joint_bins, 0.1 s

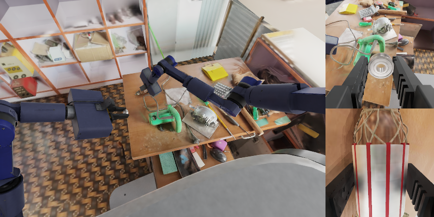R joints -48 85 56 -52 20 59 -78, 679 -182 29, 47 11 -88, 86 18 48, 42. L joints 54 103 -56 -107 -47 94 21, 344 -13 333, 6 -82 -57, -100 -7 0, 21. Base. Head -22 56. Camera 44 -29 765, 52 -21 -83, -38 -93 0

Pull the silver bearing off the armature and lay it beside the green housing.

128 128 128 128 128 128 128 174 128 128 128 128 128 128 128 0 128 128 128 128 128
